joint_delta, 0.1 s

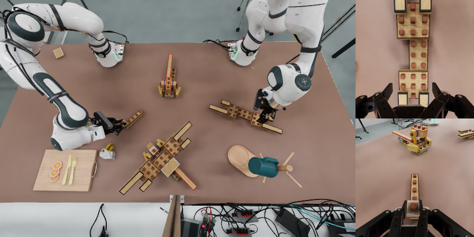R joints -34 58 50 -91 -5 106 -123, 541 -334 80, -52 49 -70, 69 72 0, 31. L joints -45 14 42 -138 -16 148 121, 501 521 92, 1 1 -100, -93 37 -1, 89. Camera 827 28 939, -34 -2 -94, 0 100 -2

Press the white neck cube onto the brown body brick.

R501503500501501503501469 L500500500500500500500501
